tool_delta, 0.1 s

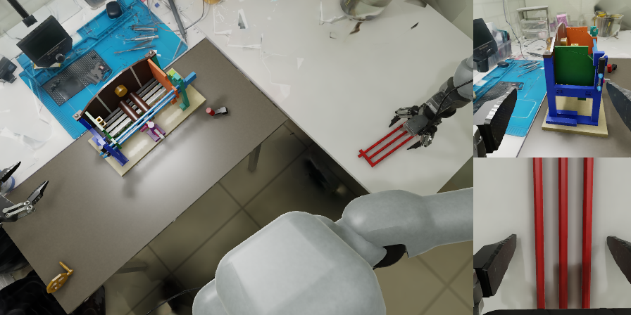R 487 1061 353, -21 97 -15, -57 0 82, 84. L -482 861 198, 53 17 83, 84 0 -54, 80. Camera 1074, 0 96 26, 100 0 0

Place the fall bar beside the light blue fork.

R501501501500500500496 L500500500500500500501
